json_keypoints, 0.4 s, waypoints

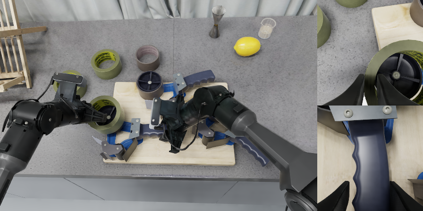R 269 19 59, 2 51 -86, 100 -9 -3, 41. L 305 226 124, 50 -11 -86, -21 -98 0, 13. Camera -3 -19 722, 47 7 -88, 3 -100 -7
{"right": {"points": [266.6, -41.7, 162.7, 238.2, 21.7, 60.2, 299.0, 16.4, 58.3]}, "left": {"points": [244.5, 238.9, 227.1, 301.4, 209.6, 124.3, 308.5, 242.1, 124.3]}}

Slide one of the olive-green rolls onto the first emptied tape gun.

{"right": {"points": [266.5, -41.9, 162.9, 245.9, 21.0, 60.2, 290.9, 16.9, 58.6]}, "left": {"points": [247.5, 238.3, 217.9, 304.8, 215.7, 114.3, 308.8, 235.3, 114.2]}}
